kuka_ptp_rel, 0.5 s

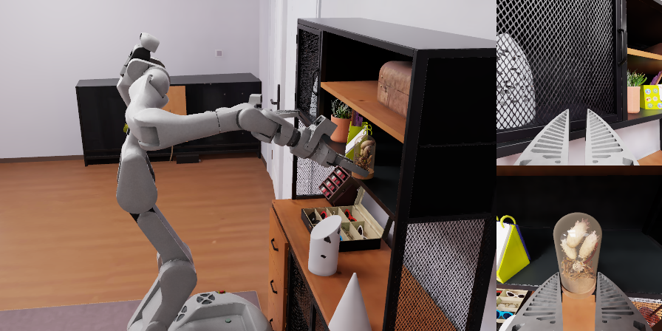R joints -124 -73 61 -105 82 -36 -1, 454 -552 507, 88 -1 -47, -1 -100 0, 62. L joints 85 11 -6 -125 -16 15 -25, 474 126 517, 87 -47 11, -48 -88 1, 28. Base. Camera -206 -1864 1039, 21 91 -34, 97 -23 0

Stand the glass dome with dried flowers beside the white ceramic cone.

R: PTP_REL {A1 0.00, A2 0.02, A3 0.07, A4 -0.07, A5 0.10, A6 -0.16, A7 -0.07}
R: GRIP(21.8)
L: GRIP(30.5)
